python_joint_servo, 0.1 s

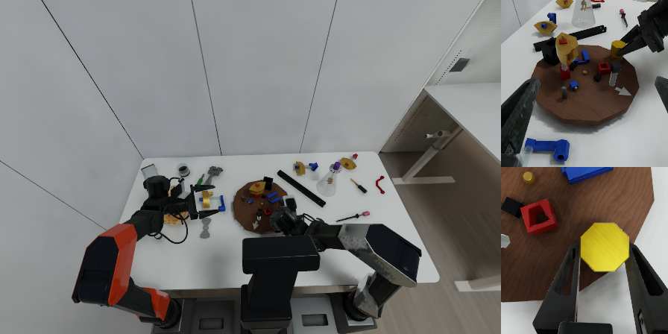R joints 55 99 -50 3 -33 37, 284 -100 60, 72 10 -69, 11 -99 -3, 33. L joints -5 91 -47 -14 -67 29, 298 150 186, 24 -95 -19, -97 -24 1, 91. Camera -75 21 831, 62 0 -79, -3 -100 -2
right.servo_j([0.952, 1.734, -0.872, 0.046, -0.575, 0.651])
right.gripper.move(0.033)
left.servo_j([-0.095, 1.585, -0.824, -0.250, -1.175, 0.508])
left.gripper.move(0.091)

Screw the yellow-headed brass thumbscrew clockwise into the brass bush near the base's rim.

right.servo_j([0.994, 1.818, -1.016, 0.238, -0.683, 0.871])
right.gripper.move(0.000)
left.gripper.move(0.092)
